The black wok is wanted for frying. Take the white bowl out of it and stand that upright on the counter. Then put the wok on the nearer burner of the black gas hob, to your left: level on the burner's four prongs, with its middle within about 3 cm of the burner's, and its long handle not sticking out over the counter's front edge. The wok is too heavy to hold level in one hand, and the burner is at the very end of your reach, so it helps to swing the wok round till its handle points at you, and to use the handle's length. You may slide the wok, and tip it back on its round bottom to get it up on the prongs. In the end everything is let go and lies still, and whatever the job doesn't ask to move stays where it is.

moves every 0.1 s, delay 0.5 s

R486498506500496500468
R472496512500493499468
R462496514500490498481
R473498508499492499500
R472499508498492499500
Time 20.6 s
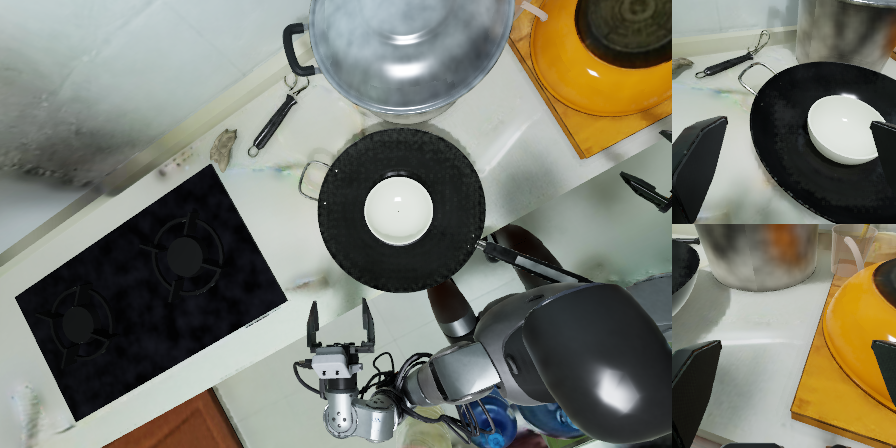C601 R599669284427528562565503576082e623669214 L477651220491528596599495511082e502669169

R468498511499491499500
R460495514499489499500
R473499508498492500500
R473500507498493499500
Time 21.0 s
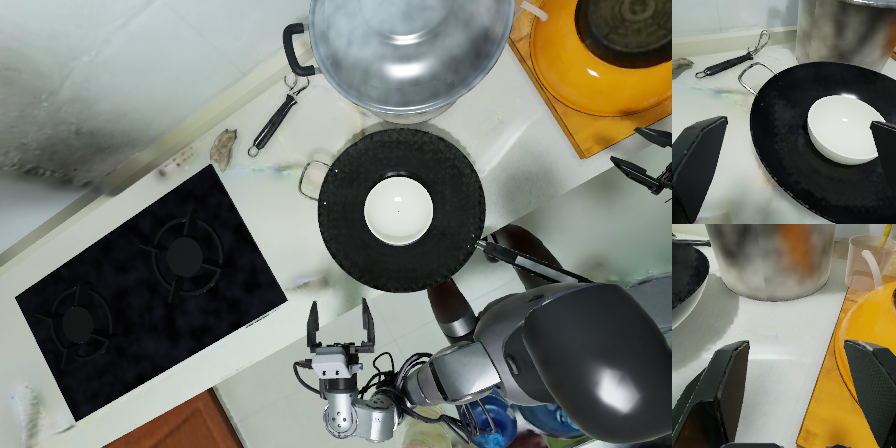C601 R591667288423528557559501580051e624670220 L477651220491528596599495511082e502669169

R469500509498492499500
R460497512499489498500
R474501507498493498500
R473504503497493497500
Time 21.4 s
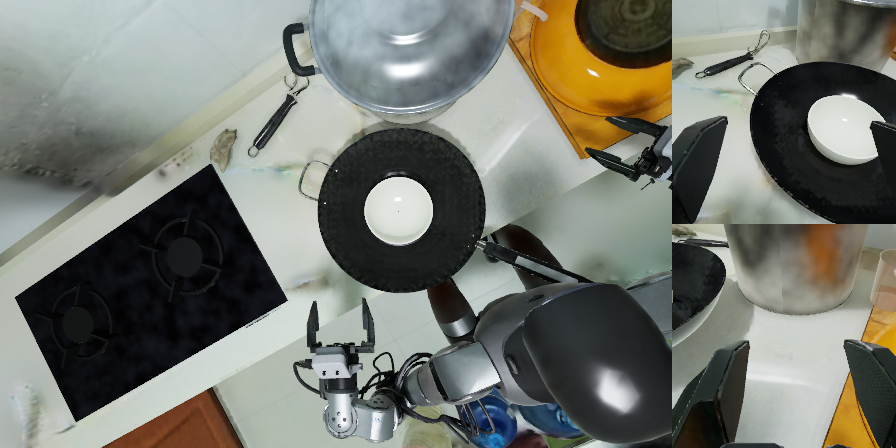C601 R580666292418530548551500586051e624670230 L477651220491528596599495511082e502669169

R468504501498492497500
R460502501499490496500
R460507496498490495500
R461508492498491493500
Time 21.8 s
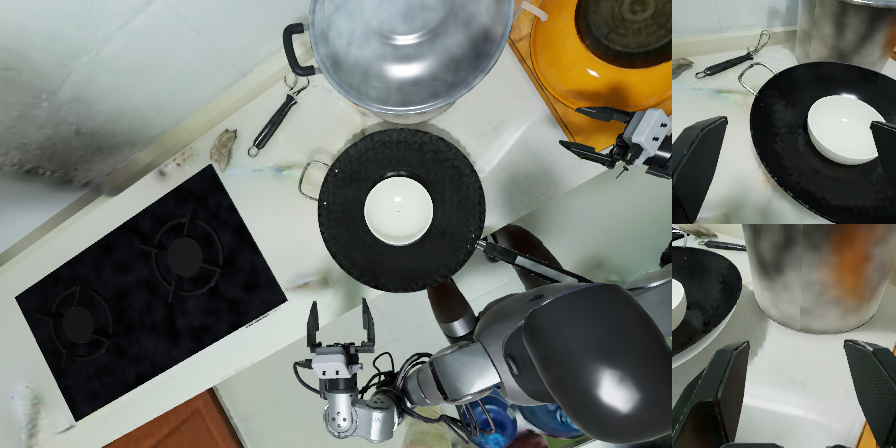C601 R568664295413531540542500591051e622670240 L477651220491528596599495511082e502669169

R461510490497491493500
R474506493499494495500
R474507492498494495500
R470508492498494494500
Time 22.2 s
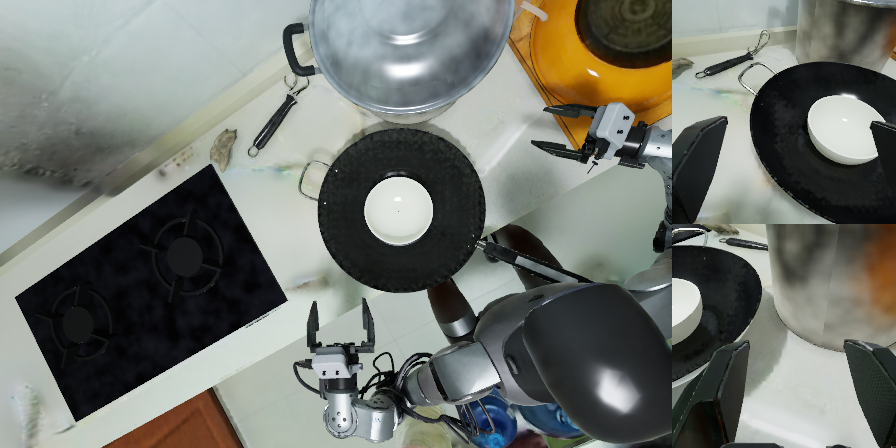C601 R556665295411533530532500595051e618669249 L477651220491528596599495511082e502669169

R461508490499492493500
R474508493499495494500
R475511492497496494500
R471512491497497494500
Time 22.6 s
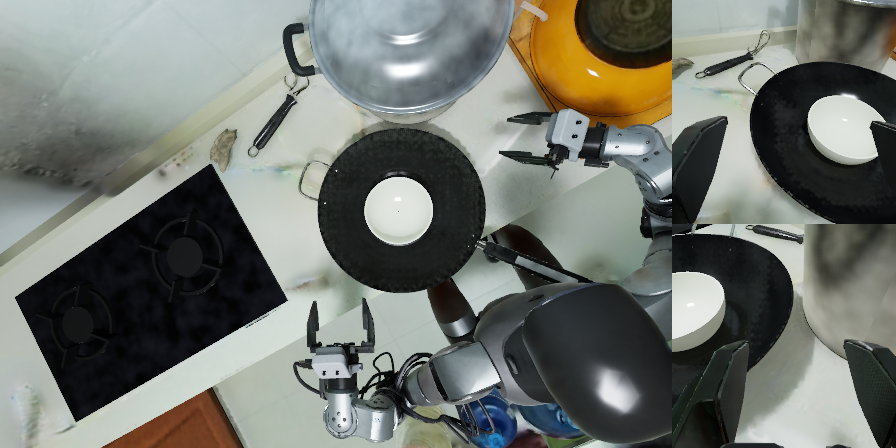C601 R545667291410540520522501598051e612668256 L477651220491528596599495511082e502669169

R464513489497495493500
R477510493498497494500
R478513494497498494500
R473515491496498494500
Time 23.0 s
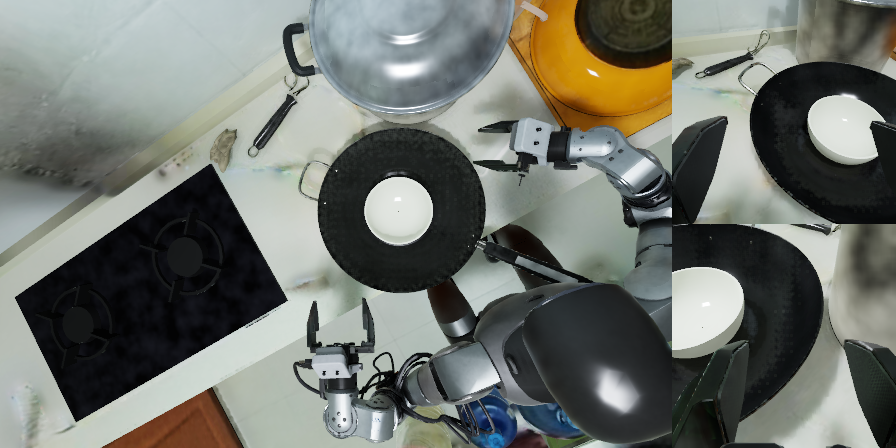C601 R534670287412546511514502599051e604667262 L477651220491528596599495511082e502669169

R468516489496498493500
R477512494498499494500
R481510495498499495500e484493505
R483508496498499496500e486493505
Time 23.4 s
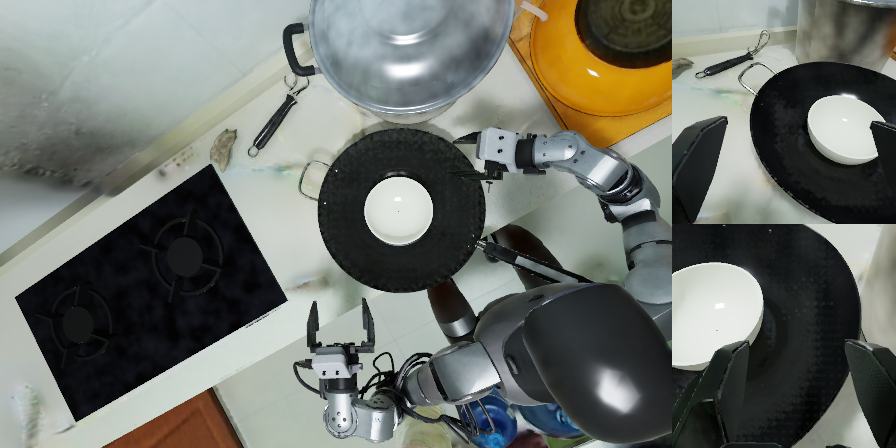C601 R524675283415552505509506599051e595667264 L477651220491528596599495511082e502669169

R481506491497498497500
R483504493498498498500
R486502496
R489500498500499499500
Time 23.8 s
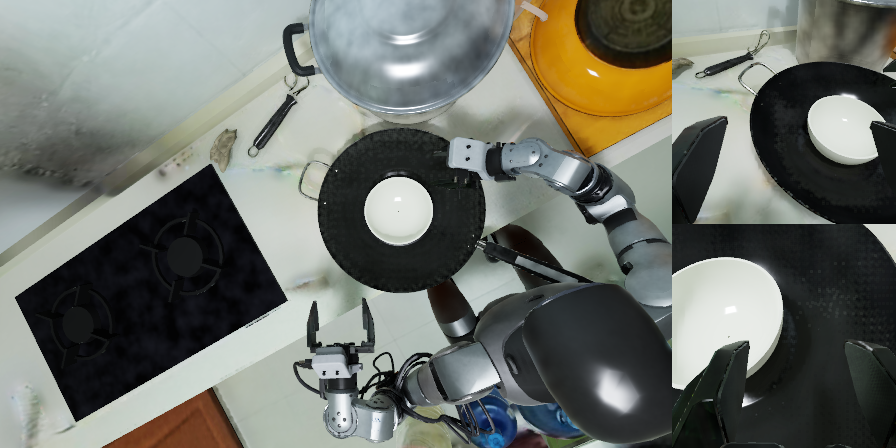C601 R516681280419559500508511599051e587667265 L477651220491528596599495511082e502669169

R489498498501499499500
R490497498
R490498499501499499500
R491498499
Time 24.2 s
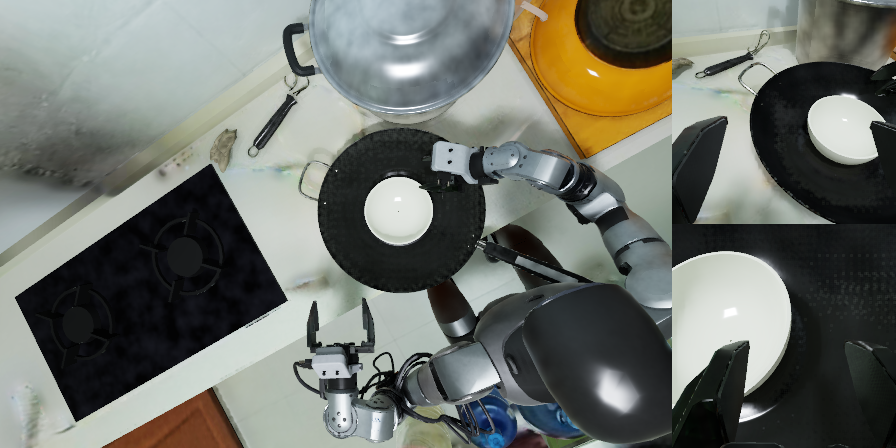C601 R511685277422563497509515598051e583666265 L477651220491528596599495511082e502669169

R491497499
R493495500e497493504
R494493501e498493505
R495492499
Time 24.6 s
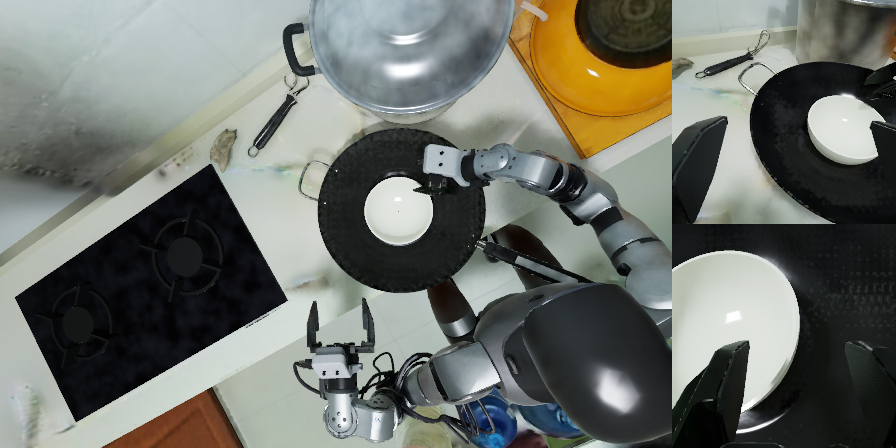C601 R508687276423564496509517598051e580666264 L477651220491528596599495511082e502669169

R495492498
R495492499
R496492499
R496492500
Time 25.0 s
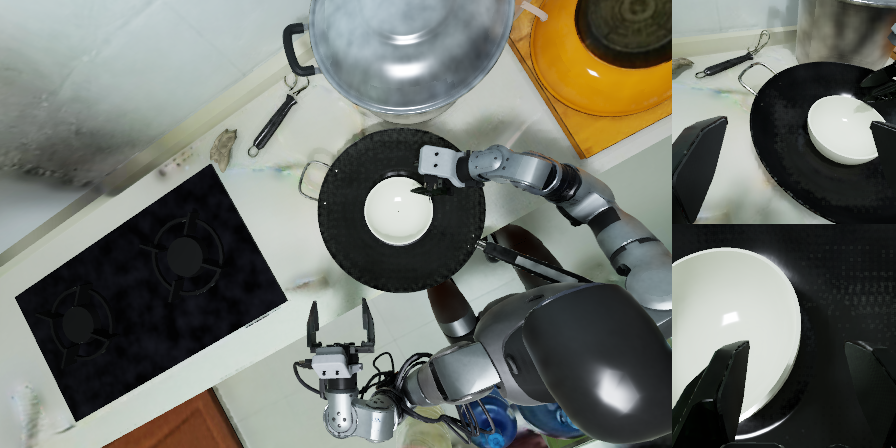C601 R507688276425566496510516598051e579666264 L477651220491528596599495511082e502669169

R496492499
R496492499
R496492499
R496492499
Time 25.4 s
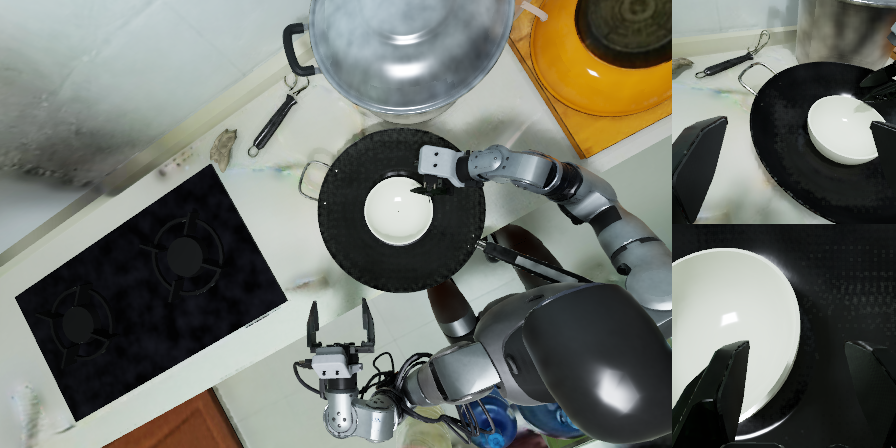C601 R507688276425566496509517598051e579665265 L477651220491528596599495511082e502669169

R496492499
R496493500
R497496500
R499498500
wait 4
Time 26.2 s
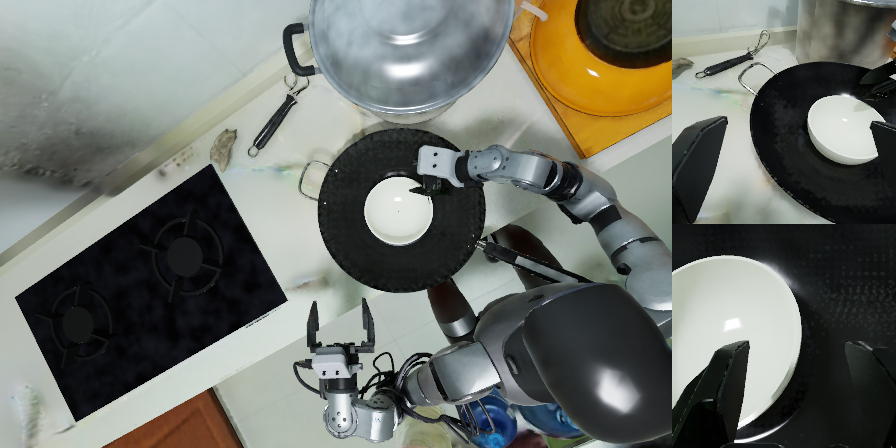C601 R506687276424565496508515598051e579664265 L477651220491528596599495511082e502669169

hold
R491509500500499500500
R485517500
R484522503
R490515503
R491512503
R491510502
R491511502
